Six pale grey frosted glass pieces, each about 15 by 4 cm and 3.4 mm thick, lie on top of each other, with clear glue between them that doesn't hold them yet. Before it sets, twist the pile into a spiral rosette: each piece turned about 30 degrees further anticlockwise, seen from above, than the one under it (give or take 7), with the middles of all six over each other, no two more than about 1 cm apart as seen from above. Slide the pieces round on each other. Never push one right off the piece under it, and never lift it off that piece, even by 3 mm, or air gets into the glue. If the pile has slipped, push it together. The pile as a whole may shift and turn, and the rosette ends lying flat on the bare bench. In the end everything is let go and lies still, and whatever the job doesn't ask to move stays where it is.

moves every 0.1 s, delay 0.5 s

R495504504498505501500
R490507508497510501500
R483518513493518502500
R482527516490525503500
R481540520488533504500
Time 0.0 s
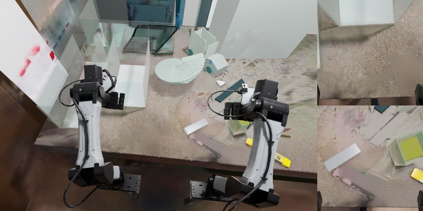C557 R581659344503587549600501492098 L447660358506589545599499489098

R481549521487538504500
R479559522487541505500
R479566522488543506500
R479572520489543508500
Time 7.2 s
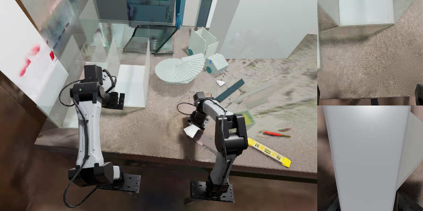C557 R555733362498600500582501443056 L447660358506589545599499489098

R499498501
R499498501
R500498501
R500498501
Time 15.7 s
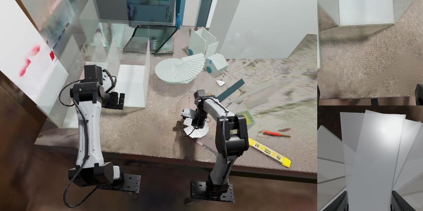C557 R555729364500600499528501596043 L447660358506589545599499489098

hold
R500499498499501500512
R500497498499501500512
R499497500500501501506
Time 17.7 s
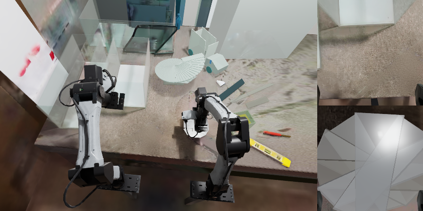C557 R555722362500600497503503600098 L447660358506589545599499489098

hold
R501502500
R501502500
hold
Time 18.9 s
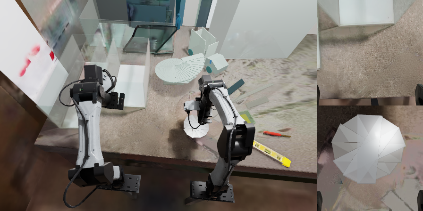C557 R555702364500600500503500600098 L447660358506589545599499489098

hold
hold
hold
hold
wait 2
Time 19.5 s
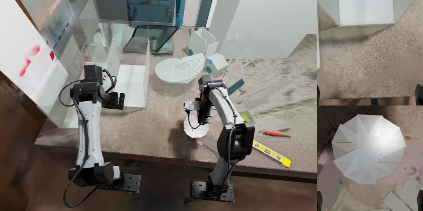C557 R555703364500600500503500600098 L447660358506589545599499489098

hold
hold
hold
hold
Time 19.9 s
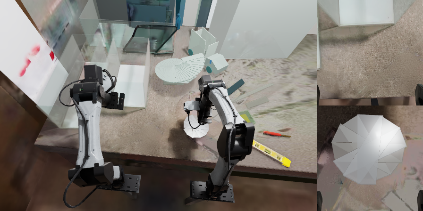C557 R555703364500600499503501600098 L447660358506589545599499489098

hold
hold
hold
hold
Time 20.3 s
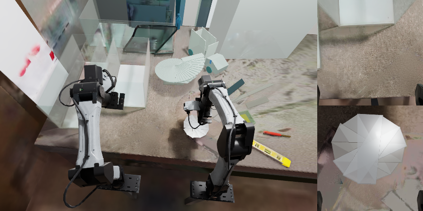C557 R555703364500600499503501600098 L447660358506589545599499489098

done
